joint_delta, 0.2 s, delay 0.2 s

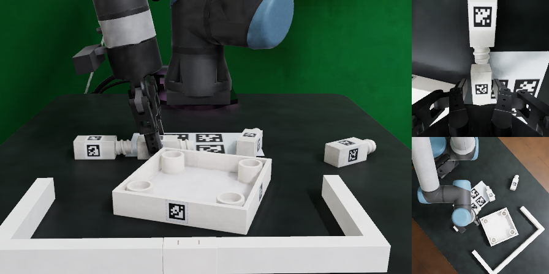R joints -221 -84 142 -138 -82 50, 347 -78 30, -3 20 -98, -100 2 4, 43. Camera 1064 -34 270, -95 5 -31, 5 100 1

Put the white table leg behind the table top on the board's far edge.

R500455488556500500504
